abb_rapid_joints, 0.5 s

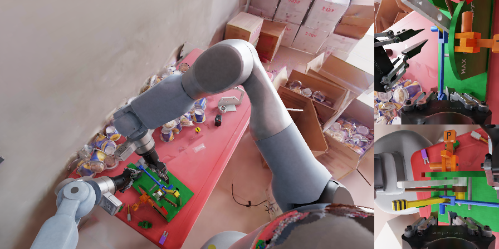R joints -112 -76 52 86 79 -25 -67, 394 -151 129, -42 5 -91, 90 -12 -42, 20. L joints -27 -63 70 -82 18 -36 26, 500 -127 112, -1 -70 -71, 9 71 -70, 17. Camera 149 61 906, 34 -50 -80, -82 -57 0
T_ROB_R: MoveAbsJ [-112.1,-76.1,52.3,86.0,79.1,-25.0,-66.6], vmax, fine, tool0;
T_ROB_R: g_MoveTo 19.7;
T_ROB_L: MoveAbsJ [-27.1,-62.9,69.6,-82.3,17.6,-35.7,26.5], vmax, fine, tool0;
T_ROB_L: g_MoveTo 17.3;

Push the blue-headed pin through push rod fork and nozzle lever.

T_ROB_R: MoveAbsJ [-105.0,-66.1,49.3,93.8,74.8,-17.8,-60.6], vmax, fine, tool0;
T_ROB_R: g_MoveTo 18.9;
T_ROB_L: MoveAbsJ [-27.9,-62.4,69.4,-83.3,16.4,-35.8,27.7], vmax, fine, tool0;
T_ROB_L: g_MoveTo 0.0;
